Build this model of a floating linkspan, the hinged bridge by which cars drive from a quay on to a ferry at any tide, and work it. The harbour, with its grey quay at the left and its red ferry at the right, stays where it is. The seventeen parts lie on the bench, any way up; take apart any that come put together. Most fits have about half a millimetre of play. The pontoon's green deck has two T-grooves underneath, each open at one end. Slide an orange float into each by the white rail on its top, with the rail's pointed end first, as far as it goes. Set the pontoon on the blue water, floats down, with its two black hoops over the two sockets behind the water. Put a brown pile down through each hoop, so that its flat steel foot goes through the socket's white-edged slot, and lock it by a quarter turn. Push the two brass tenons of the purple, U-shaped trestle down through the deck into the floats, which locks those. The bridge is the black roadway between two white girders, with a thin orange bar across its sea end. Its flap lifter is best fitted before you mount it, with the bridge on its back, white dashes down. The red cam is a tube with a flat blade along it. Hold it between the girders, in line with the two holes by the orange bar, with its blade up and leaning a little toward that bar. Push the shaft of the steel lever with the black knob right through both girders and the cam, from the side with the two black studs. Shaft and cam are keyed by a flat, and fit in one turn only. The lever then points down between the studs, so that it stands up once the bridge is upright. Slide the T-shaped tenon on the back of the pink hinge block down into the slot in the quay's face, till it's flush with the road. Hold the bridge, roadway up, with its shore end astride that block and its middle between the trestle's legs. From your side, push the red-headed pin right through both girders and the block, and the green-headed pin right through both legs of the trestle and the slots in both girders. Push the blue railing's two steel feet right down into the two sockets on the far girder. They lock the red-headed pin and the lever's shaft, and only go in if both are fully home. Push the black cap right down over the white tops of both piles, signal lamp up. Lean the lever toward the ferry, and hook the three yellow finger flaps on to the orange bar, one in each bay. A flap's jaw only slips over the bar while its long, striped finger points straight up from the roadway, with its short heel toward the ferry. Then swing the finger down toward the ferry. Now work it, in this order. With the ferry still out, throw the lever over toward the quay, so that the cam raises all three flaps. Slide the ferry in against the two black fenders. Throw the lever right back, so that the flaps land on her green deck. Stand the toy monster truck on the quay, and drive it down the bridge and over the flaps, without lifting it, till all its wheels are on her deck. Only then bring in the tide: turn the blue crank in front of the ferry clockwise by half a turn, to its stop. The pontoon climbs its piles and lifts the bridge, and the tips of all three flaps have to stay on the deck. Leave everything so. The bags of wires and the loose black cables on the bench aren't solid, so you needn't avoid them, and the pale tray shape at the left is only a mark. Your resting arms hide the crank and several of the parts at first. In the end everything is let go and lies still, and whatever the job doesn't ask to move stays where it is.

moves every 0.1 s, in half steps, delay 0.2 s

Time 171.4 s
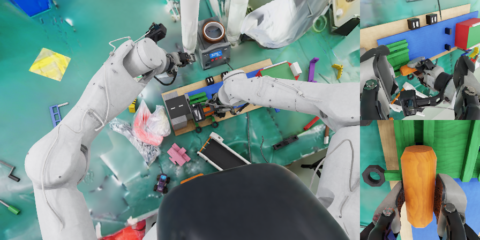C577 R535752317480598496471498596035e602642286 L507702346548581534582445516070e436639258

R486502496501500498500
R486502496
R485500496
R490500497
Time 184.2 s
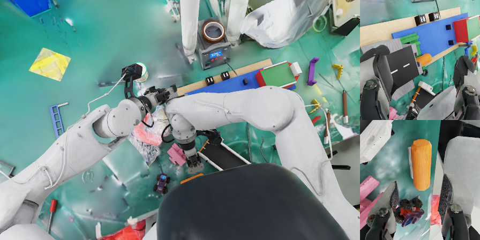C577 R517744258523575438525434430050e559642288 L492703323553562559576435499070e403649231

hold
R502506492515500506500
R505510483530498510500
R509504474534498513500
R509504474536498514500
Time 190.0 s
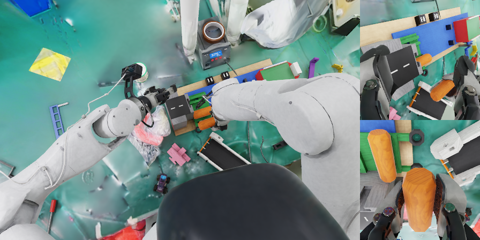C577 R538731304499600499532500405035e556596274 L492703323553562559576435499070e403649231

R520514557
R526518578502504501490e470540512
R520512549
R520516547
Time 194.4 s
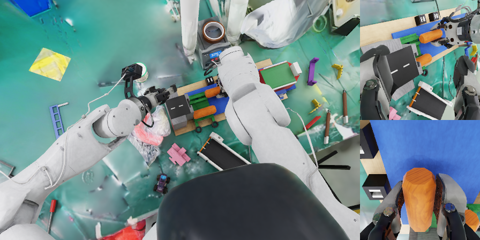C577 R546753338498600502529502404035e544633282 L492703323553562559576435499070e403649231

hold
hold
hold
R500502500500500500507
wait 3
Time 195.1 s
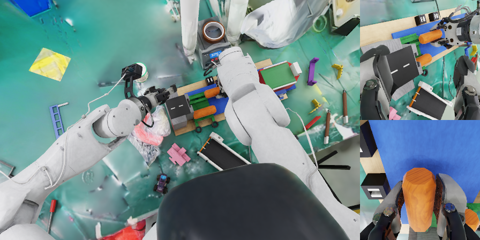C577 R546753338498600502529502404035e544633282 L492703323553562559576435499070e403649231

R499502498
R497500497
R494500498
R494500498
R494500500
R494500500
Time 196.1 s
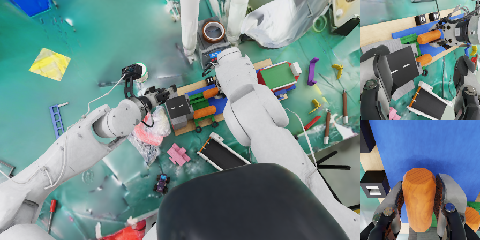C577 R544753337498600502529502404035e543633281 L492703323553562559576435499070e403649231

R492498498
R490500497
R494500498
hold
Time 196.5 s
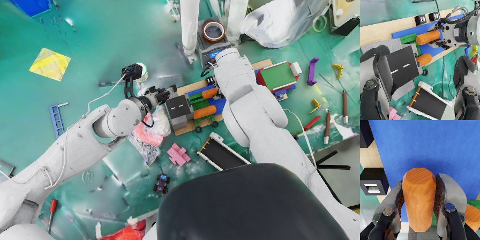C577 R543753337498600502529502404035e542633281 L492703323553562559576435499070e403649231

hold
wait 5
R490500497
R481500495
R473500493
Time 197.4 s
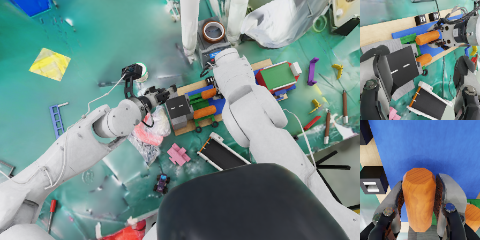C577 R542753337498600502529502404035e542633281 L492703323553562559576435499070e403649231

R477500494
R483500495
R484500498e507490504
R482500497501500502500e509490505
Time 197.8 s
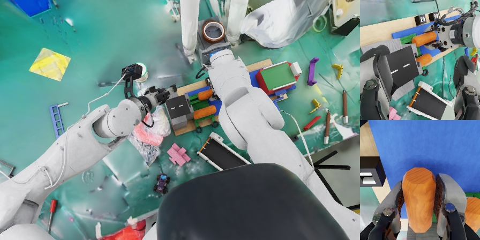C577 R539754335499600502529502404035e540632280 L492703323553562559576435499070e403649231

R480500497501502502508
R488500497
R486500496
R485500496
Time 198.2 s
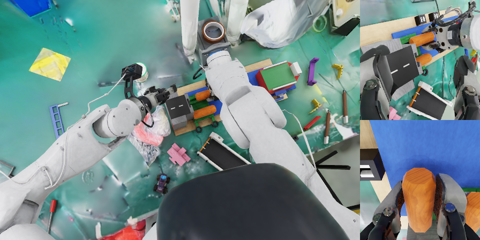C577 R536753335499600503529503404035e541632280 L492703323553562559576435499070e403649231

R485500496e507494504
R486502496e509494505
R490502497
hold
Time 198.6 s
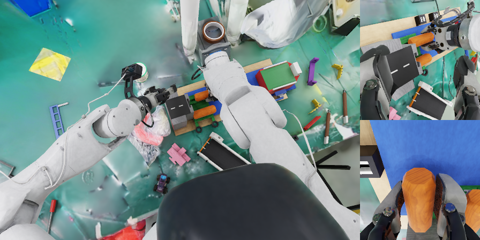C577 R535753334500600503529503404035e541631280 L492703323553562559576435499070e403649231

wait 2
R485500496
R475500493501498502500
R475500493
R475500493
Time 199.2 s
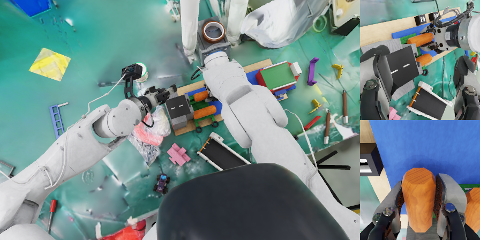C577 R534754334499600503529503404035e541631280 L492703323553562559576435499070e403649231

R486498496
R486498496502500499500e505492504
R481498495e507492504
R483498495
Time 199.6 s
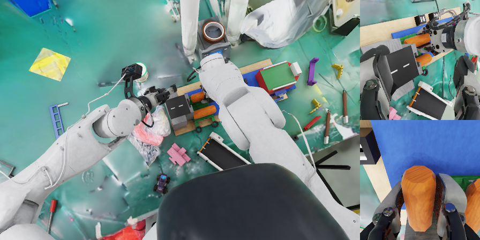C577 R530754333498600504529504405035e540631280 L492703323553562559576435499070e403649231

R492498498
hold
hold
hold
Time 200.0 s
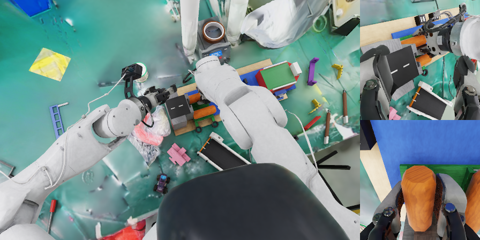C577 R527754332498600504529504404035e540630280 L492703323553562559576435499070e403649231

hold
hold
R499500502500498500514
R500500500500498500511
R504500501501500498506
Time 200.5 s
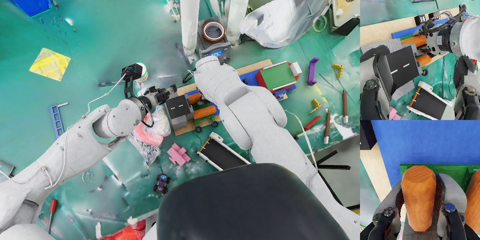C577 R526753332498600504530504405039e540630280 L492703323553562559576435499070e403649231

R506502500
R504502499
hold
hold
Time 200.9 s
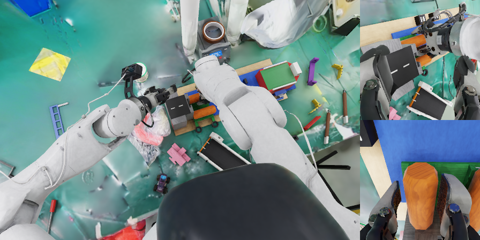C577 R526753332498600504530504405046e540629279 L492703323553562559576435499070e403650230

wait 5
R500484500 L511512474503504505500
R500468500 L523522448506506510500
R498456501 L530532429503508511500
R496470501e514470504 L519522453500506506500
R496460499e518460503 L518522455502506509493
R496442499 L521526448507506512493
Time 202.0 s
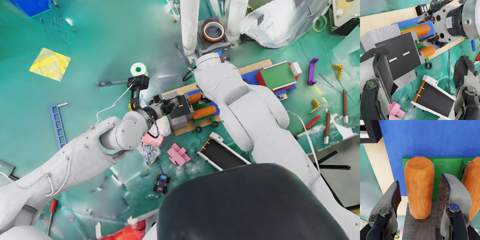C577 R527748332500600504530504405046e540624278 L496707313552563558580440494070e402651229

R495426503 L531534432505510514495e503526490
R497450503 L521524454502506509500e502522492
R494466500499506510500e526468503 L522524456502506507494
R494470492496512515500e541468511 L526528451505508512494
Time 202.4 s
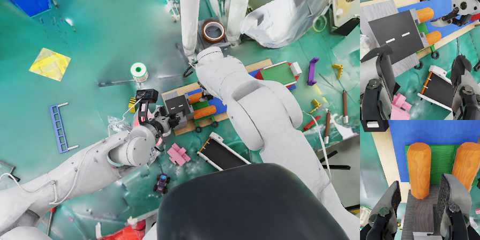C577 R527737332499600504529505405046e543615278 L500712303549565559584448488064e402653228

R495464495495518517500 L534542435503510513500
R494476498497512512500 L524526457502506507500
R496486499496512514500 L524530459503508511494
R493488496493516517500 L526538457507510519494
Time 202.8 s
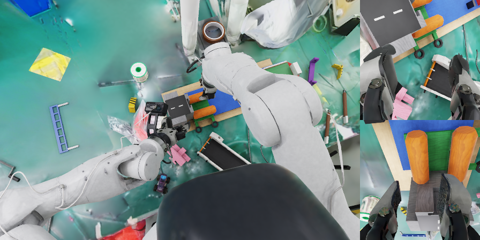C577 R527732331491600502521504402046e548611279 L504717296546566559587454483059e404656228

R495486496493518519500 L536546445507514519500
R493486496490520520500 L534552453509516521493
R495486495488522522500 L533560461510516524494
R497488497491516516500e537494510 L524548473507512519500
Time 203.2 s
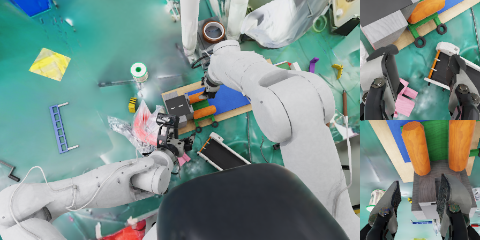C577 R526730329478598498508500400046e553609280 L510725287542568560591469472051e409660233

R495488496491518518500e539496511 L522552489507512521500
R491484494488522522500 L522562504512514526500
R497488495489516516500 L520550503509512519500
R495484496489516516500 L512548518507512519500e539510525
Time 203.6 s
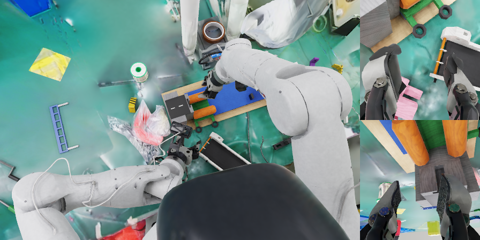C577 R526728328465594495495492400046e560608282 L515736284537570562591485462048e417663239

R491480494486520521500 L511554536510514524500
R497484495489516518500 L508544531509510519500
R497482495487518517500e549502509 L503520513504506509500
R491478494482522522500e559506510 L499506504
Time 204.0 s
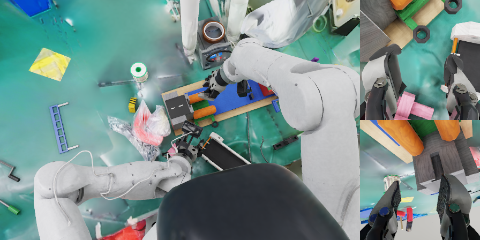C577 R525726327455589492485483403046e567608284 L518745289533570563589500454048e425664244

R493478494479524525500
R493482494477522525500
R497484495475522524500
R497484497475520522500e564530509
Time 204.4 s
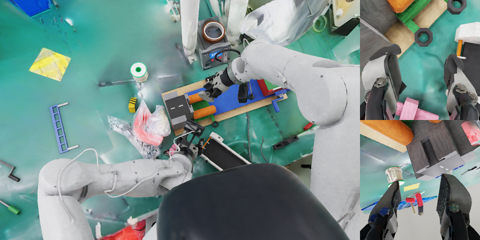C577 R524722324440579487474465410046e577610285 L517746290532571563588501453048e427664246

R497484497475520522500e571532507
R492476498475522524500
R495476496473518524500
R497478495471516521500e552534500
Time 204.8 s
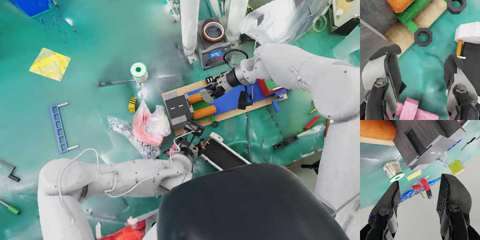C577 R523718323426565483469445423046e588616287 L517746290532571563588501453048e427664246

R499482496472516519500e567544498
R495476496471516523500
R494478498471514523500
R496482499469514523500
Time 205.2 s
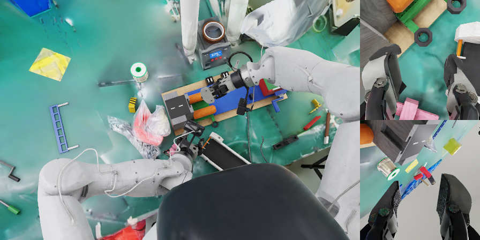C577 R522714320416549479471425441046e596623287 L517746290532571563588501453048e427664246

R498482499468512520500
R499484498468510520500e541560488
R499482498469510521500e544564485
R500478500467510522500
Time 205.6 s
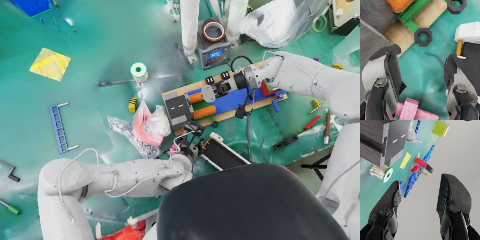C577 R521710319409532475479410462046e603632286 L517746290532571563588501453048e427664246

R499476498468508520500
R499478496468506520500
R499480496466504520500e519558484
R499484498466502520500e515562483
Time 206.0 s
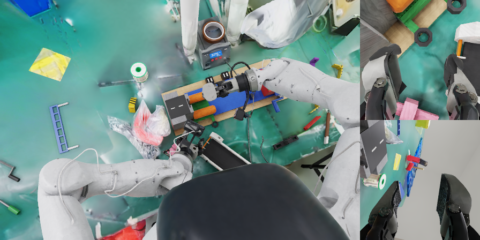C577 R521706317404514475490402483046e608642284 L517746290532571563588501453048e427664246

R502482501468502520500
R501486498466500520500
R501486498466498520500
R499488498471498517500
